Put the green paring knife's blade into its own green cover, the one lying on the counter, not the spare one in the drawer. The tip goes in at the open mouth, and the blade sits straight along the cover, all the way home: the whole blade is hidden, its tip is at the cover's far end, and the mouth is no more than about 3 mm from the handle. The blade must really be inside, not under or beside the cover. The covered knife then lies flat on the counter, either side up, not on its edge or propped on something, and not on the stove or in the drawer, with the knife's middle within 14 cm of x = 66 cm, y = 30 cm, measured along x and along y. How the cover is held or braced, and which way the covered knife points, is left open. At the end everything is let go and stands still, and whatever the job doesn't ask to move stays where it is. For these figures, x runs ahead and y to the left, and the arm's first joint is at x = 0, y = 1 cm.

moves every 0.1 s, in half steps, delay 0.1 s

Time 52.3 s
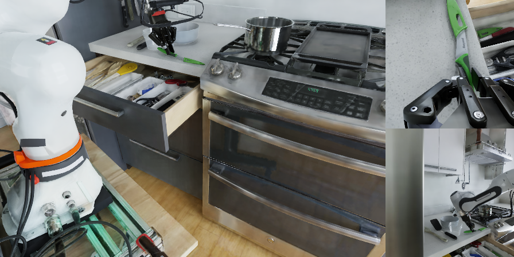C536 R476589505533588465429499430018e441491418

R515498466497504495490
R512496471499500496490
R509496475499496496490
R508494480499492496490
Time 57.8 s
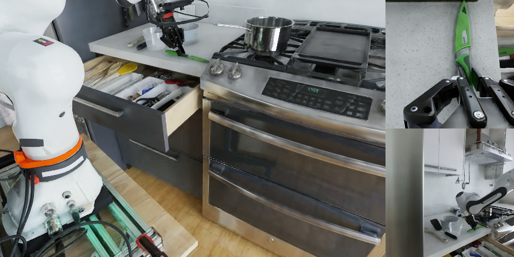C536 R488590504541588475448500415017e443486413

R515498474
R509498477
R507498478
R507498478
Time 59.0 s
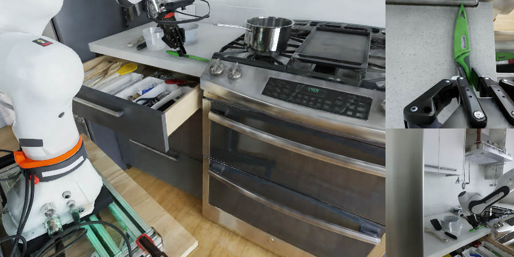C536 R489590501541588477451500413017e443483410

R509502494
R507502494
R507502494
R507502494
R507502494
R507502494
R507502494
R507502494
R507502494
R507502496
R507502496
R507502496
R500500502
R496498509498502498490
R489496517497502497490
R482496522
R479496527497500495490
R474498532
R473502535
R471506537
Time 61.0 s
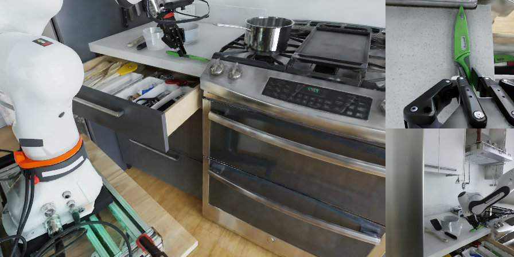C536 R489589501542587476452499413017e442483410

R473508537
R475508536
R477508536
R477508536
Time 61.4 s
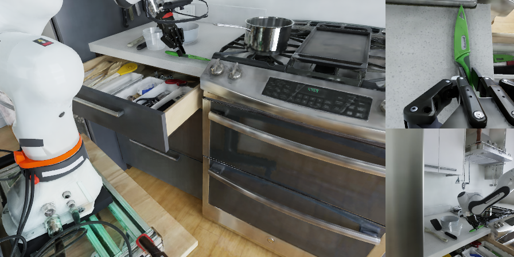C536 R488589501543587475452499412017e442483411

R481506535
R488500531
R495500526
R501500516
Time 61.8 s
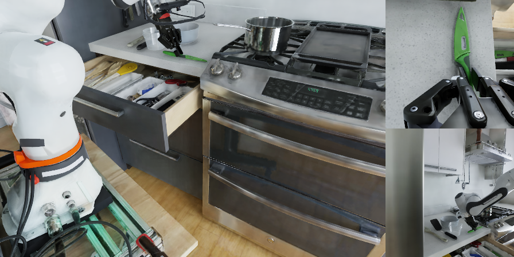C536 R485590504544586474451499413017e441486413

R504500507
hold
hold
hold
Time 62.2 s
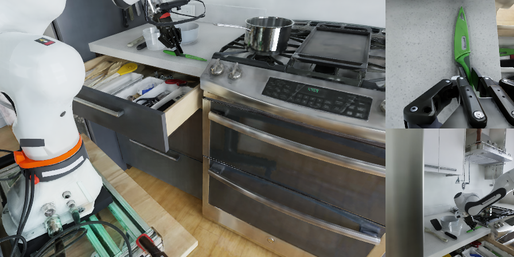C536 R485590506544586475451500413017e442487414

hold
hold
hold
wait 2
R496500499
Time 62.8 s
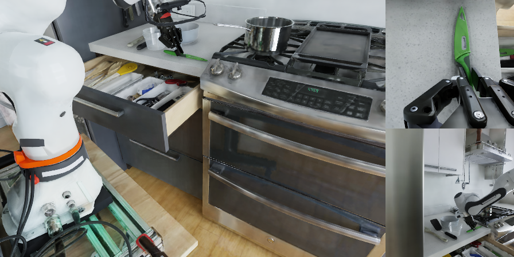C536 R486590505543587475450500413017e442487414

R496500499
R496500499500498502521
R496500499500498502521
R496500499500500502521
R499496496500500500513
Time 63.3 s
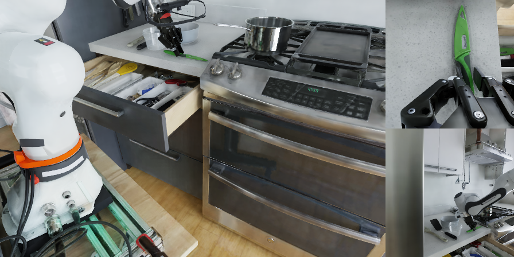C536 R486591506543587475450500413030e442487414

R502494498
R502494498
R502494498
R502494498
R502494498
R502494498
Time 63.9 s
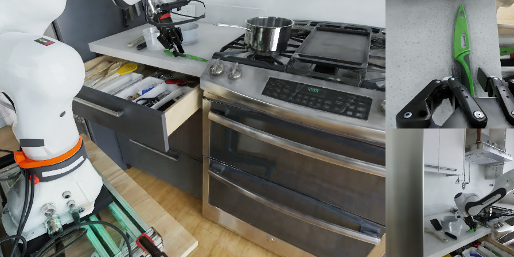C536 R485591506543587475450500413039e442487414

R501496496
R499498496
R498480498
R496462501
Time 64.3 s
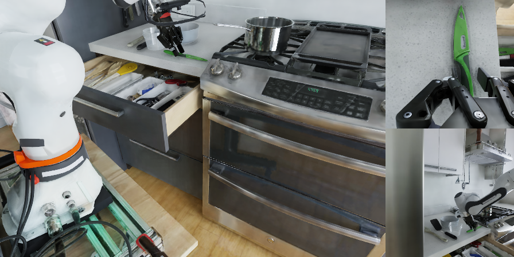C536 R485590505543587475450500413039e442486414

R489428505
R481400506
R474388510
R470388515
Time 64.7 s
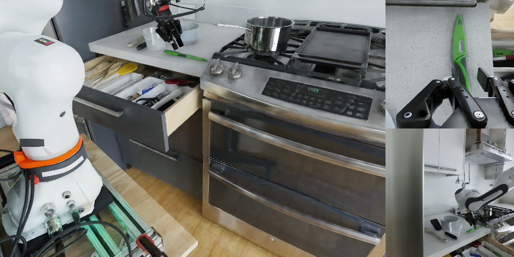C536 R484579506543587477450501413039e440483411

R472412514
R478436513
R486462511
R490476510
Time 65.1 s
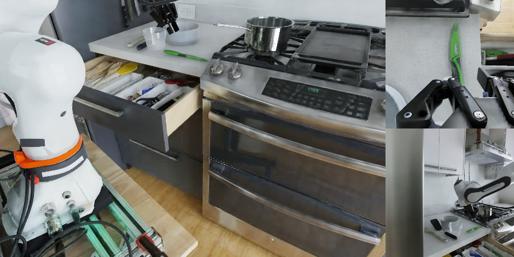C536 R481567507544587477451502413039e438480409

R494488510
R496492509
R496496509
R496496509
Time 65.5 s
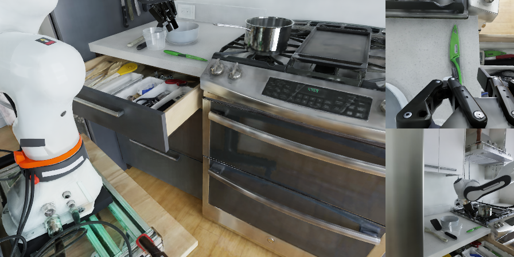C536 R480566507544587477451502413039e437480409

R496498509
R496498509
R496500511
R499502513
R500504510
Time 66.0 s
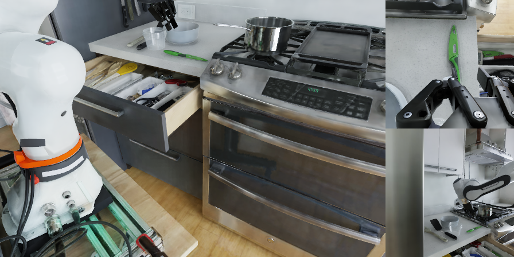C536 R480565507543587475451500413039e437481410

R504504507
R503502503
hold
hold
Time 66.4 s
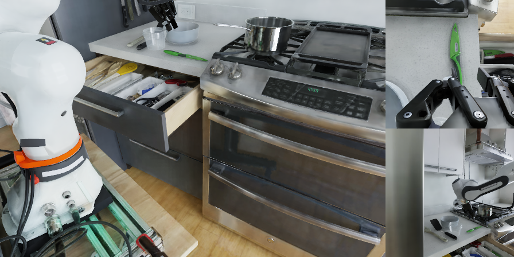C536 R480566508543587475450500413039e438482411

R501496496
R501498496
R501498496
R501498496
R501498496
R501498496
R501498496
R501498496
R501498496
R501498496
R501498496
R501498496
R499500496
R499500496
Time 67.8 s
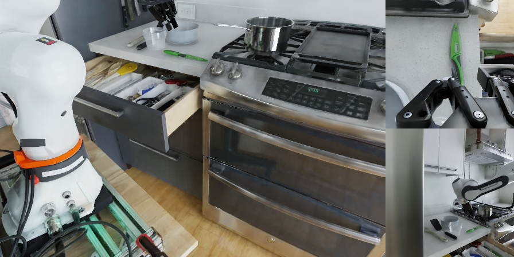C536 R480565509543587475450500413039e438482411

hold
hold
hold
hold
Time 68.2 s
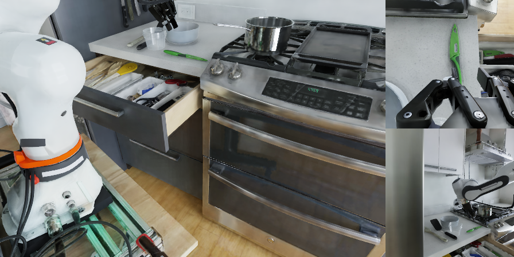C536 R480565508543587475450499413039e437482411

done
